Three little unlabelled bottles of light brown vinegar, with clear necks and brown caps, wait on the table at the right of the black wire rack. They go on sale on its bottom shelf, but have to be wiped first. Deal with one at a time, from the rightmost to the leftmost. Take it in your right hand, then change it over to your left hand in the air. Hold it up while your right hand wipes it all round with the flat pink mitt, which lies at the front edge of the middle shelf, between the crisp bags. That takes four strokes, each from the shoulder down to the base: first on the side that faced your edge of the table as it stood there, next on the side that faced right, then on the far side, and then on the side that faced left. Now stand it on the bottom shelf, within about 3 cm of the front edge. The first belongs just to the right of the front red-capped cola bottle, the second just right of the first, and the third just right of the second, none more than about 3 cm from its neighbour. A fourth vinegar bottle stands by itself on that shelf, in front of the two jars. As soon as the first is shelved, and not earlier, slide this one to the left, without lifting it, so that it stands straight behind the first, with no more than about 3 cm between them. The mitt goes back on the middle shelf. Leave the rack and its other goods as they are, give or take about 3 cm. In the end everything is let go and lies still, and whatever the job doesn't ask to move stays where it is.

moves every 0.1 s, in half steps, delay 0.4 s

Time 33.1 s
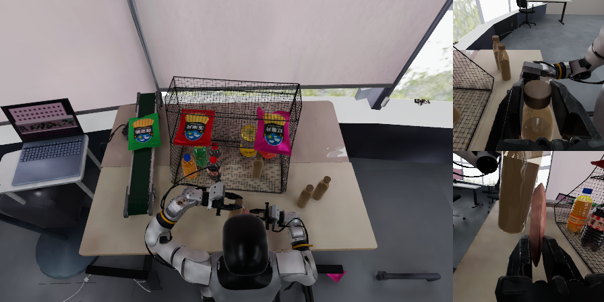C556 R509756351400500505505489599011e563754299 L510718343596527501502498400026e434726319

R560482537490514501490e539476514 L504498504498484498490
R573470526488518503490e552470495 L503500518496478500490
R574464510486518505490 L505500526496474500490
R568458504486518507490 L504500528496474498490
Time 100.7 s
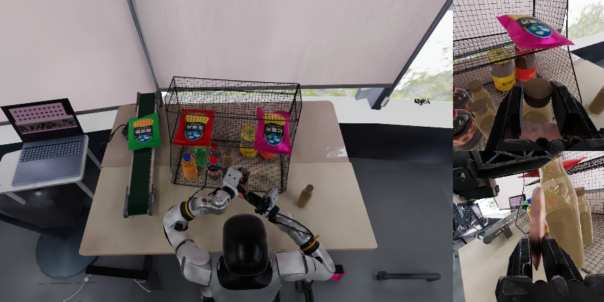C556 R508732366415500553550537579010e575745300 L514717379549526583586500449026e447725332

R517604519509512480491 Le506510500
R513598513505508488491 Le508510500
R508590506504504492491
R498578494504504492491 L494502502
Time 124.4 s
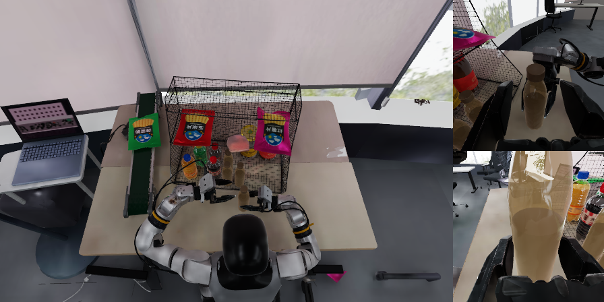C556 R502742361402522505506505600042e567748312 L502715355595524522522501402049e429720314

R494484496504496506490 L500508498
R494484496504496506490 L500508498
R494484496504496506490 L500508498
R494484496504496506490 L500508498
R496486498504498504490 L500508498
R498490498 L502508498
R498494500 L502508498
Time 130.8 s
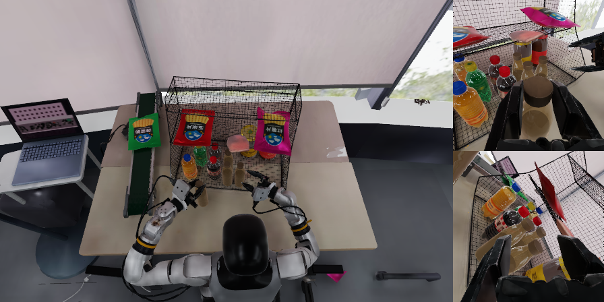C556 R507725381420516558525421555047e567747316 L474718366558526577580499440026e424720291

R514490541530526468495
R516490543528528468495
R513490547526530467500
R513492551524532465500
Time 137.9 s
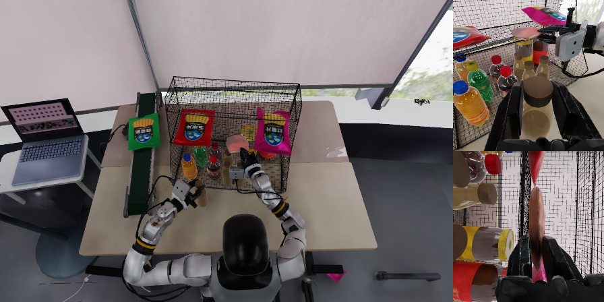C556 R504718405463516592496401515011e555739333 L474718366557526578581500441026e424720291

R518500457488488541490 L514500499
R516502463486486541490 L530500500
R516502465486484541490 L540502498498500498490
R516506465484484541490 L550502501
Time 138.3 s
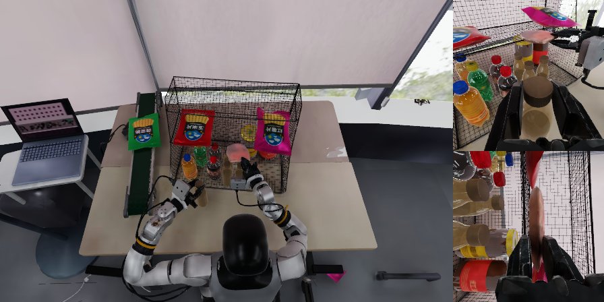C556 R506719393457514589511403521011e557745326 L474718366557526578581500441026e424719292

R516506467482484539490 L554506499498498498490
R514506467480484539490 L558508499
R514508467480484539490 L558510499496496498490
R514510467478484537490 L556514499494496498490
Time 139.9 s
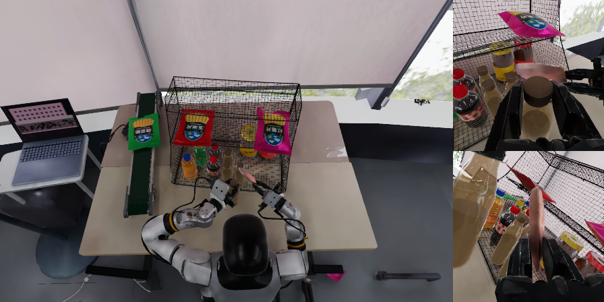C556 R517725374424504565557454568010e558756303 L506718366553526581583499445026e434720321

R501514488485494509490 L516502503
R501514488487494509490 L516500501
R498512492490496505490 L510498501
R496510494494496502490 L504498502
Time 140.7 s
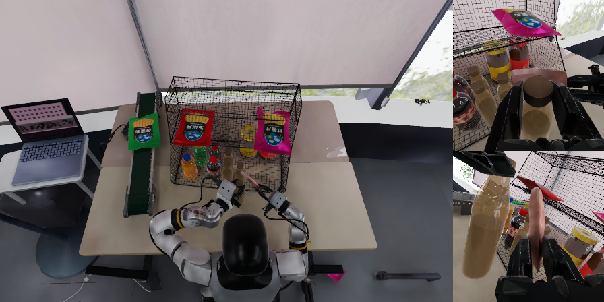C556 R518727371420503560556467576010e557757301 L510718367553527581584499445026e438721326

R496508496 L504498500
R496508496 L504498500
R496508496
R496508496 L504498500
R496508496 L504498500
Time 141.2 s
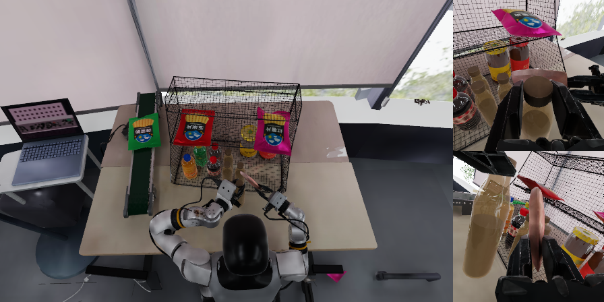C556 R518727371420503560556467576010e557757301 L510718367553527581584499445026e438721326

R496508496
R496508498
R496506498
R498506498
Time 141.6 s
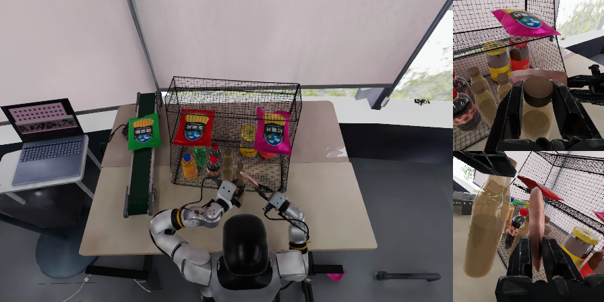C556 R518727371420503560556467576010e557757301 L510718367553527581584500445026e438721326

R498506500
R498504500
hold
hold
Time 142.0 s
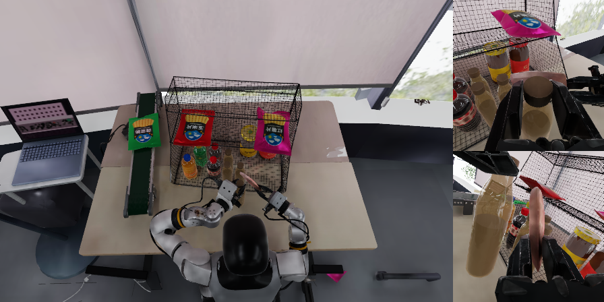C556 R518727371420503560556468576010e557757300 L510718367553526581584500445026e438721326

hold
R492504494
R489504487
R479506475
R472506464
R470510462
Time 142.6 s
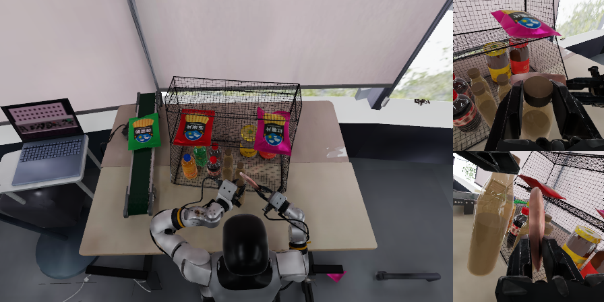C556 R518728371420504559555468577010e557757299 L510718367553526581584501445026e438721327

R470508464
R474514470500496500490
R475520475498490502490 L500494502
R473544474485488511490 L498492502
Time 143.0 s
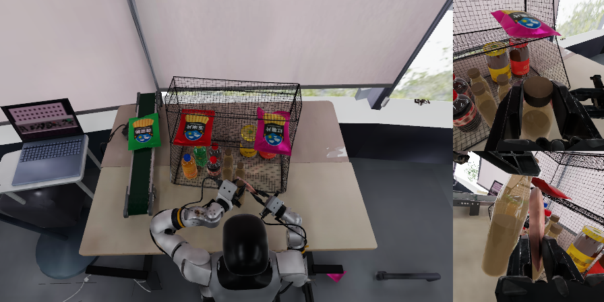C556 R515729367421503562558469576010e556757295 L511719367553527581583501445026e438721327

R473568474475486519490 L498492502502496496490
R473586476475486517490 L500488502502496494490
R475590477481486511490 L504484500502500492490
R475584479492486506490 L506484500502502492490
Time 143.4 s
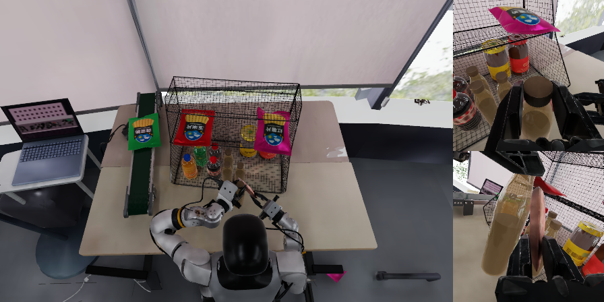C556 R514732365424501565562472573010e553758289 L511720366553529580583503444026e438721327

R479580481496488504490 L504486498502502494490
R485578487498490502490 L502488498504500494490
R492576492498492500490 L502488494
R515544511500492498490 L503490484502506496490
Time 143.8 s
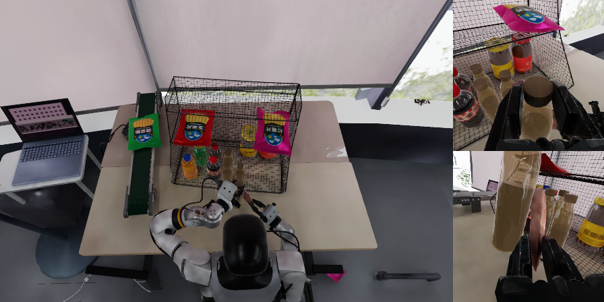C556 R513749363422502563562487577010e550757283 L510720367551529581584502446026e438721327

R537512526502490498490 L504494472500510498490
R534476528504484498490 L502498470500526498490
R523458521506480500490 L504502470498538500490
R503450510506474498490 L499502478500544502490
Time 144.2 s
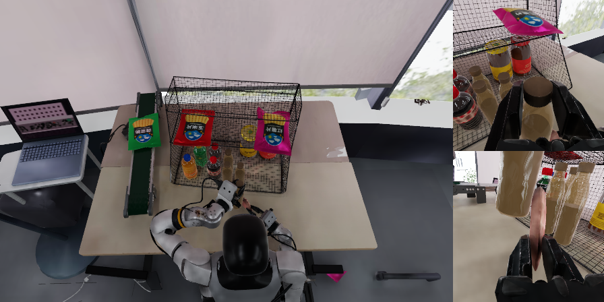C556 R512760363420503559559488580010e551757284 L510719366552526581584501446026e437721325

R496446506506472498490 L503494480502546500490
R490444501508472498490 L499496484500546498490
R490444501508472498490 L497496486500546498490
R488444501508472498490 L497496486500546498490
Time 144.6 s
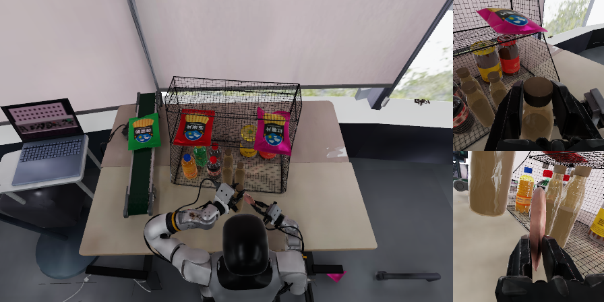C556 R516754367413503549548483586010e556757292 L511719361567527569572500430026e433720321

R488444501508472498490 L497498484500544500490
R488446499508472498490 L495500484500544500490
R488448501508472498490 L495500484498544500490
R488448497508470500490 L495500484498546500490
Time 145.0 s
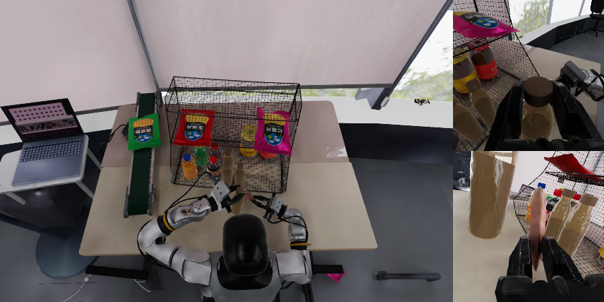C556 R513744368405503532531478592010e560755301 L511718356584526547549500413026e430720316

R486450493506470500490 L495500484498546498490
R488458473506476500490 L495502486498538498490
R490468459504482500490e526486499 L497500488498528498490
R493478446504490500490e530494474 L499500490496516500490
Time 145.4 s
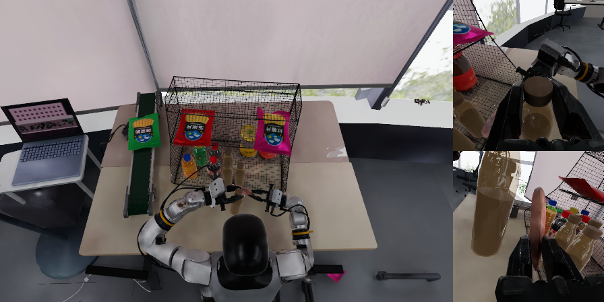C556 R510733367401503513511471595010e563752310 L510718353594526520520501402026e431721317

R495486444 L500498492496508498490
R492496457500498504490 L500498496
R494502472502494502490 L500496504
R493524478492490502490 L500496508
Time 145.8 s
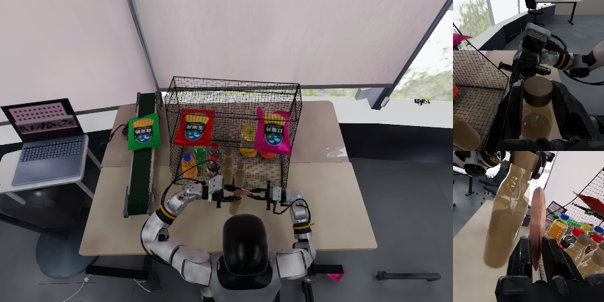C556 R508730362400504504503469595010e565750312 L509718351596526505505501400026e433721319

R495546478482490503490 L500494508
R495570476478490501490 L499492510500496496490
R495584476476490499490 L499486510504496494490
R495590478484490497490e493508480 L499484510504494494490
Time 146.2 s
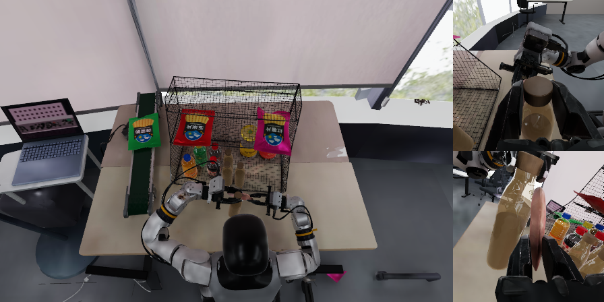C556 R508731359400502508507473596010e566751307 L509719349596527501501499400026e433721320

R495590480492490496490e493506488 L499484510506494494490
R495588482498490496490 L499484510504494494490
R495588482498492496490 L500484508504496494490
R498570504498492496490 L500484500504496494490
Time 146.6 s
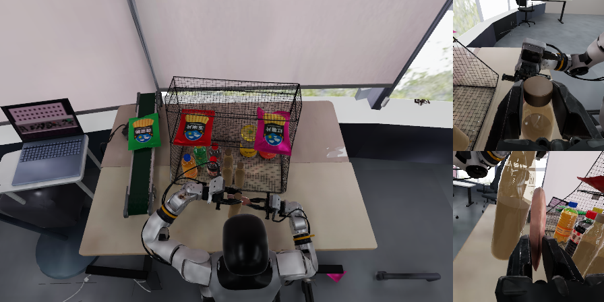C556 R508743358400500508508487599010e564753304 L509720348596528500501497400026e433721320

R503550526500494496490 L500486494504496494490
R522522539498498496490e505484546 L500486494504490496490
R544504543492506498490e524478535 L504488492500488496490
R562480530488512503490 L506492500498484496490
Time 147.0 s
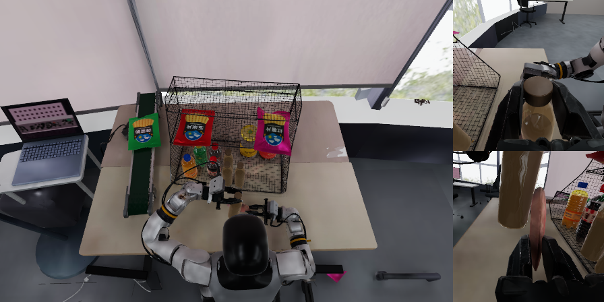C556 R508756357400500505505489599010e563754304 L509720349596527502502497400026e433721320

R567468516488516507490 L505494510496478496490
R574462502488520505490 L505496520496474498490
R574456496490520505490 L505496520496474498490
R565452486488522507490 L507498524498470498490
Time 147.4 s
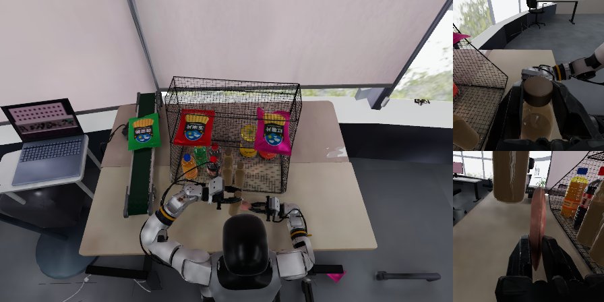C556 R514759363400504506505492600010e564751308 L510719351596526511512501401026e432721318

R560448475486524507490e554462437 L509494527498468496490
R538442460486524507490e551456419 L508496531498466496490
R519438451487524509490 L506496532498464498490
R487436451489524511490 L506496530498464498490
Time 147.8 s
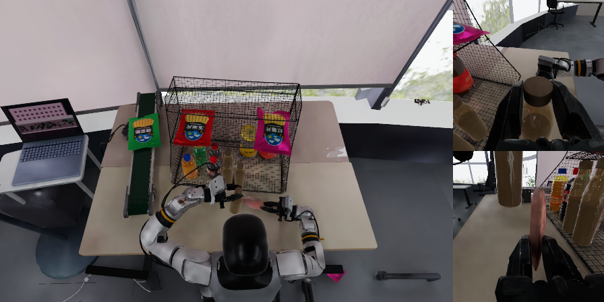C556 R526755362401503516516503599010e572747301 L511719356592527529530501404026e432722318

R473440454489524509490 L508500529496464500490
R454440471492524508490 L509502527496466500490
R443444483490524507490 L506504528498466500490
R436448504490522505490 L504506528498468500490
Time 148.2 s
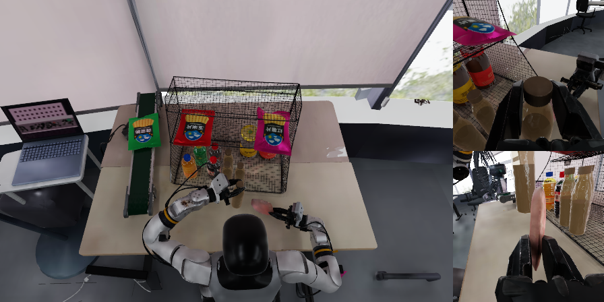C556 R531749353405503530530516594010e578741287 L512718364583525550551501414026e434723321

R435458516488520507490 L505504524498470500490
R434468528488518507490 L505502522498474500490
R444476529488516505490 L503502518498476500490
R461488522490510503490 L503502512498484500490
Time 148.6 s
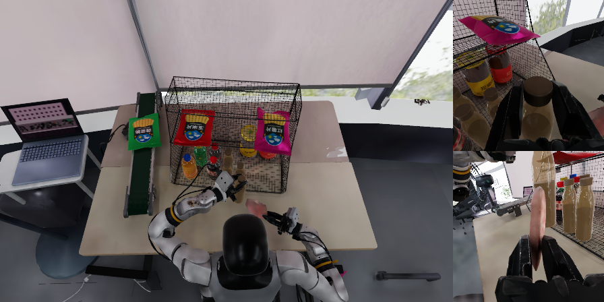C556 R522739350410501543542524587010e579738280 L513718371570526566568501427026e438723325

R469494518490508501490 L501502510498488500490
R475494521492508504490 L502500508498490498490
R477492519494508504490 L502500506498490498490
R483496517494508502490 L502500504498492498490
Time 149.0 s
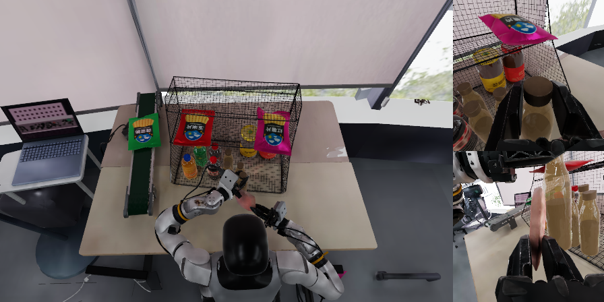C556 R512734355414500551549530582010e578742286 L514718375560526576578501438026e442724329

R485496513496506500490e499502526 L502500504500494500490
R489496509e503498520
R492496508496504502490 L504498500500496500490
R493492512498504504490 L502496502
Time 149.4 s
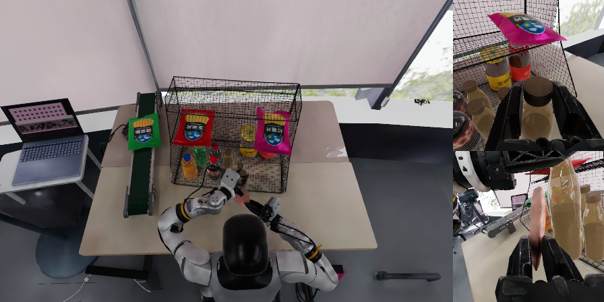C556 R508733359416501555552534579010e576744293 L513719377554526580583500444026e444725330

R491492512498504504490 L504498502500496500490
R491496512 L502500502
R497500510 L504500498
R502502506 Le508508502
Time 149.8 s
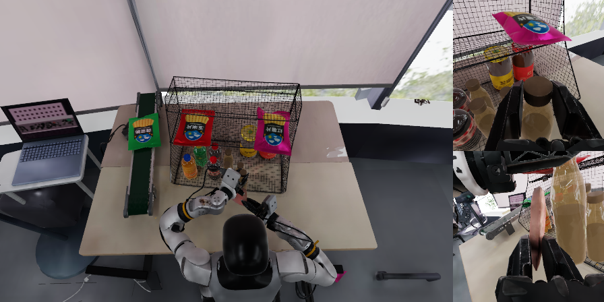C556 R506732360417501556553535577010e576745296 L514718378552526581584501446026e445725331

R504500504 L504498496e508508502
R504500504 L502496498
R504500504 L496496502
R504498504
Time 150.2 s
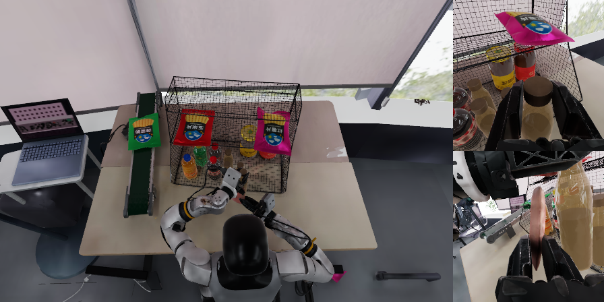C556 R504732361417501556553536577010e575746298 L514719379550527582585501447026e446725331

R504498504 L498496498
R504498504 L498496498
R504498504 L500498498
R504498504 L500498498
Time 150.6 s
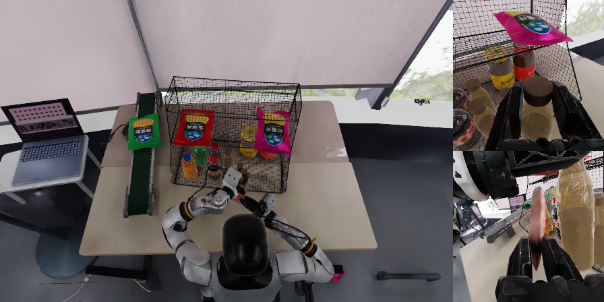C556 R505732361417501556553537577010e575746299 L514719379551527582585500447026e447726332

R504498504
R504498504
R504498504
R509498511
R513498517
R522498529
R530498538
R532502540
R532504538502504500490
R528516534506510496490
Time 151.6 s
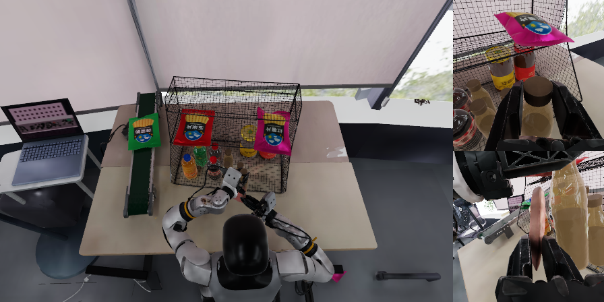C556 R506732363418501557553536576010e575745299 L514718379551527582585501447026e446726332

R524526527511512491490
R524552527519514483490
R521574525525512477491
R519592521519512479491
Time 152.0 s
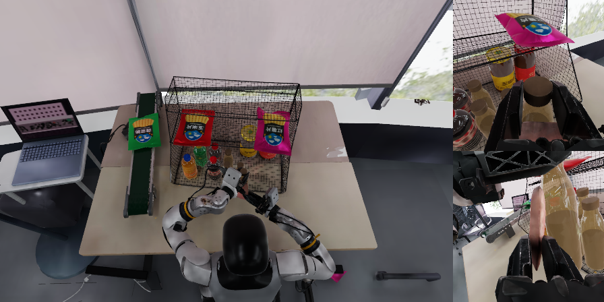C556 R508732365414500551547537580010e576745300 L514718379551526582585501447026e446726332

R517598517511510483491 Le506510500
R513596513507508488491 Le508510500
R512590509507506490491 L496500502
R502578496504504492491 L494500502
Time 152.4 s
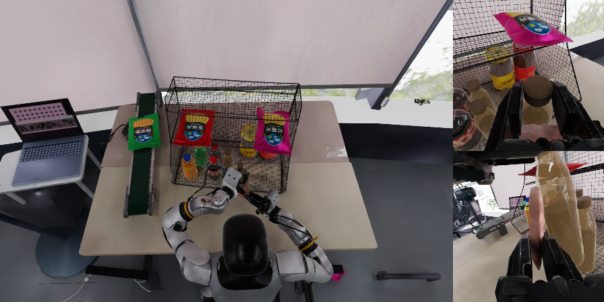C556 R509740368416498554552523582010e573747298 L514718378551527582585501447026e447726332

R495568484504502494491 L496502498
R478538457 L498502492
R467514438502496498491 L499502486500502500490
R468478432500484500491 L497502478500518500490
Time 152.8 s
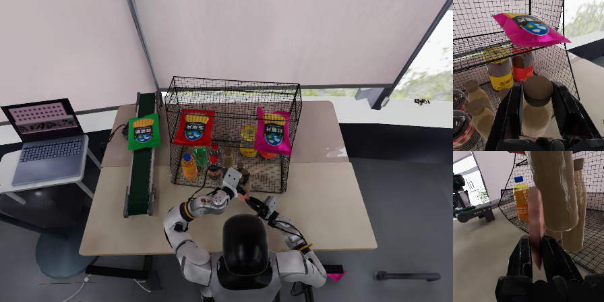C556 R511756370418501557556519580010e569751294 L514718378552526581584500446026e447727332

R473452438500474504491 L494502472498532500490
R485444449496468506491 L494500470500540500490
R494442460489466509491 L498496468500544498490
R502440468489468509491 L498496468500546498490
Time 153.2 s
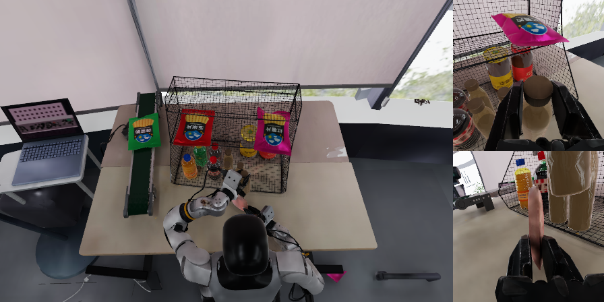C556 R508760360416503554554518582010e569750290 L514718375556527578581501441026e445727329

R504438472489468509491 L494496472500546498490
R504438472490466507491 L491496475500544498490
R503438474490466507491 L489496475500544498490
R503440474488466507491 L489496475500544498490
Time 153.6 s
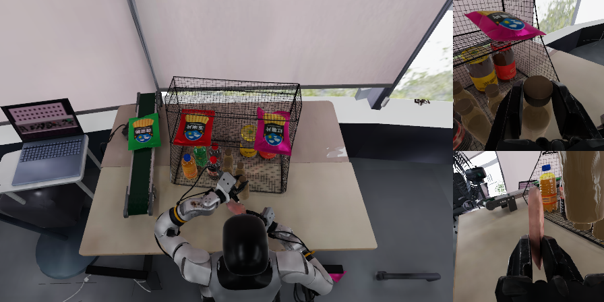C556 R506751354407503537537523590010e575745291 L513719367576527559561500421026e439726325

R505440474488468505491 L487496475500544496490
R507440480488468505491 L487496475498544496490
R507440484488468505491 L488498473498544498490
R507454510490474503491 L489502481498534500490
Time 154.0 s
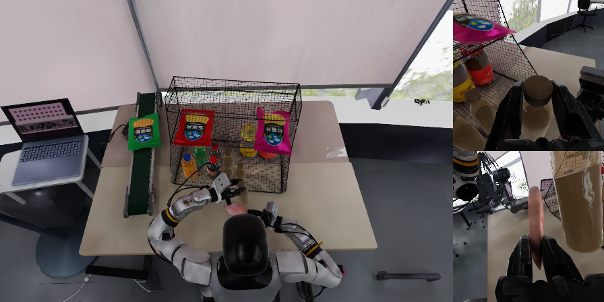C556 R506743350402502520520529594010e580740296 L512719361588527538540500408026e436725322

R508468535492482502491 L491500485498524498490
R507486550494492502491 L494500496498512498490
R505500554492498500491
R506512538496502500491
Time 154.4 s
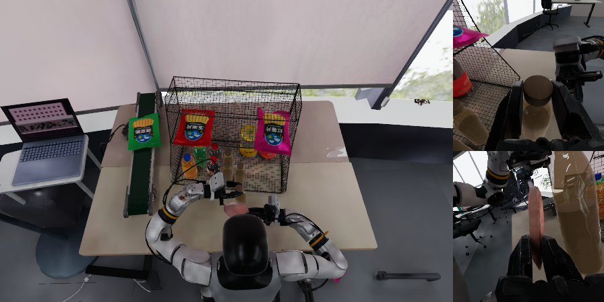C556 R506733347400501501501534594010e582735303 L510718355595526514515500401026e435724321

R507518526502506498491 L502500494496504498490
R509544523520510497491 L503500488496506498490
R509568527532510496491 L503496490496506498490
R509590527530510494491 L503494490498506496490
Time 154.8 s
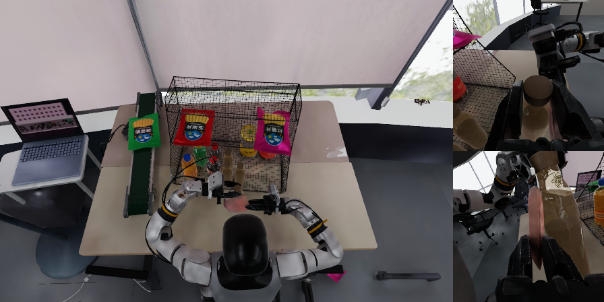C556 R506731352400499492492537593010e580735310 L509718356596526513513501401026e435723321

R509598525523512491491 L505494490498506496490
R509598523513512491491 L505494488498508496490
R509594521508510492491 L505496488496508496490
R507590516506510492491 L503496490496508496490
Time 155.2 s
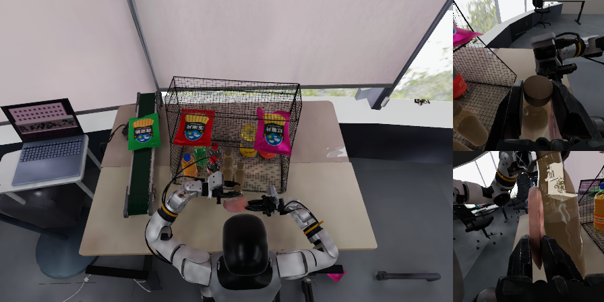C556 R505738353401496490490523597010e577740310 L509719356595527513513500401026e435723321

R505590510504510494491 L500496492496508498490
R491560487502508494491 L483498509496506498490
R472530462500506494491 L468498528496504498490
R481482475506512496491 L446500541498492498490
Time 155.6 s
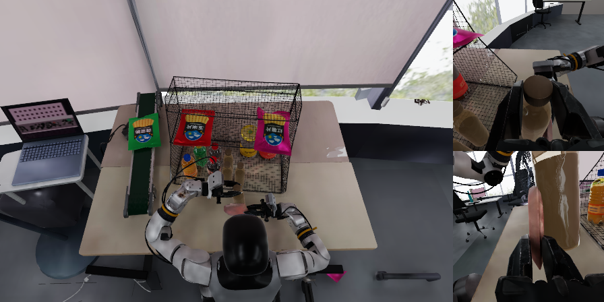C556 R506753354400498493492517598010e572746308 L509718357596526513513501401026e435723322

R496444496512518499491e522490467 L431500548500480500490
R505436520522524497491 L424500540500468500490
R506440530532524494491 L422494534500460498490
R502452534541522490491 L431490522502454496490
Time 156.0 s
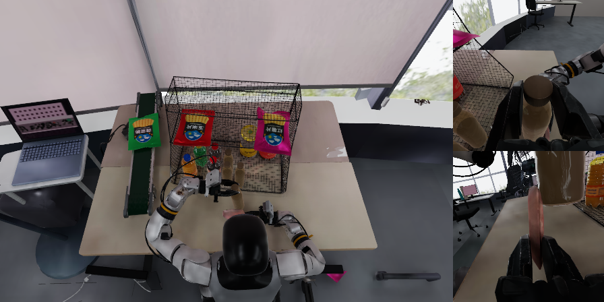C556 R503760350400501499499518598010e570749304 L505718358596526509509499400026e434722320

R502460534541522490491 L443486509504454496490e475506442
R500462534543522488491 L452484501504454496490e479508441
R500462532545522489491 L452480499506452498490
R498460530545520487491 L454484497504452498490
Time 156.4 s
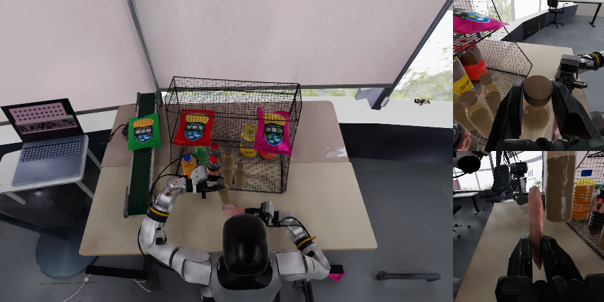C556 R504750356401503515515500599010e573747301 L490720365590528533535498406026e429722312

R498458532545520485491 L456480495506452498490
R496458530543518482491 L456484495504452498490
R498460530541520480491 L454482497506452500490
R500462528539520480491 L464484498506462500490
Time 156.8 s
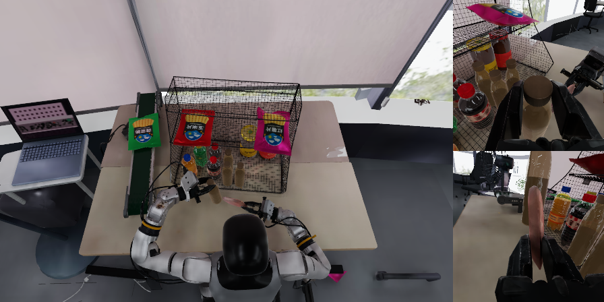C556 R504745361404505527525479594010e573747302 L483720366580527554557498418026e426723303

R500458528539520480491 L470488498504472500490
R500456528539520478491 L482494501502484500490
R500456528539522476491 L486498503500490500490
R500458530538522474491 L490500505498494498490
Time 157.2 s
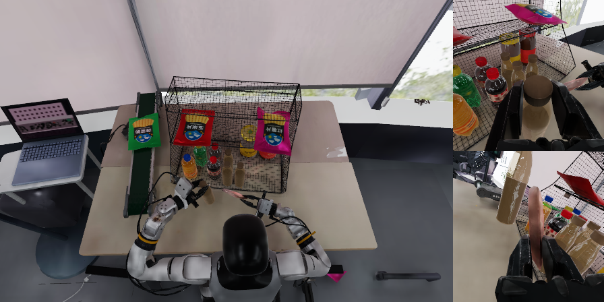C556 R504738366408507538531455583010e573746305 L477719365563527573576499435026e425724295

R500460530538522474491 L490502505
R500464532536520474491 L490502505
R502468534534522472491 L492502506
R504470538534522472491 L490502505
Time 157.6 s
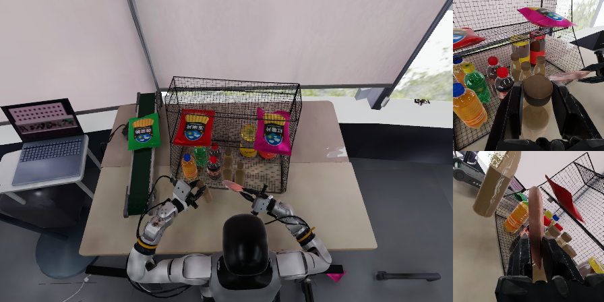C556 R504731370414509551532433567010e574744308 L475718365559526577579500439026e425724294

R506470540534522470491 L490502505
R505474544532522468491 L492502506
R507474548530522468491 L490502505
R507478548528522468491 L492502506
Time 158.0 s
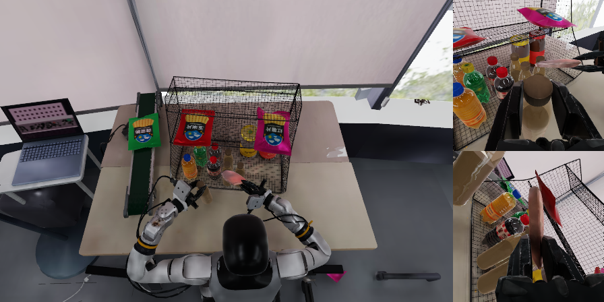C556 R503724376422511562527417549010e574741315 L475718365559526576579500439026e425724294

R511484549524522469491 L490502505
R512488539519518477491 L492502506
R510490533515514481491 L492502506
R510488529515512483491 L490502505
